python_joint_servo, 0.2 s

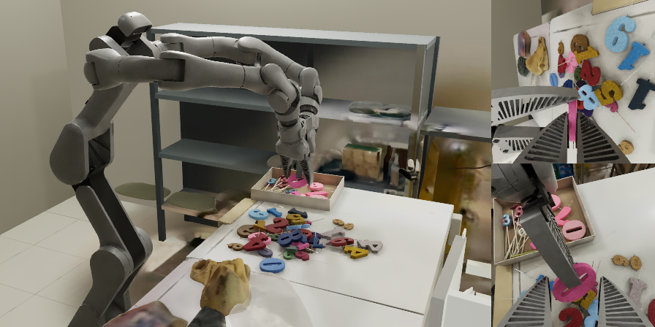R joints 49 -26 -107 -71 63 -46 48, 600 -5 158, 5 41 -91, 96 -28 -8, 77. L joints -42 39 115 -59 31 -56 9, 600 11 160, 13 -77 -62, 3 63 -78, 11. Camera 1018 -1670 832, -32 88 -34, 94 34 0
right.servo_j([0.860, -0.451, -1.870, -1.240, 1.094, -0.808, 0.842])
right.gripper.move(0.077)
left.servo_j([-0.737, 0.673, 1.999, -1.038, 0.549, -0.980, 0.162])
left.gripper.move(0.011)

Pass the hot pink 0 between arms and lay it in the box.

right.servo_j([0.898, -0.495, -1.881, -1.283, 1.082, -0.804, 0.870])
left.gripper.move(0.007)
